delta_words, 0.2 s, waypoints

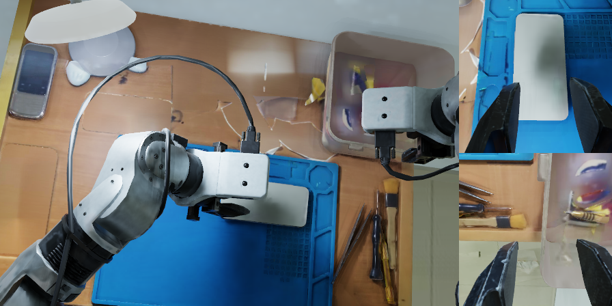R 306 585 170, 1 100 -1, 10 1 99, 41. L 106 635 106, 70 71 -7, -10 0 -100, 34. Camera 697, 13 96 24, 99 -14 0

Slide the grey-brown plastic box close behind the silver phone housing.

R right 0 open 1 L right 1 down 10 tipaway 0 close 1
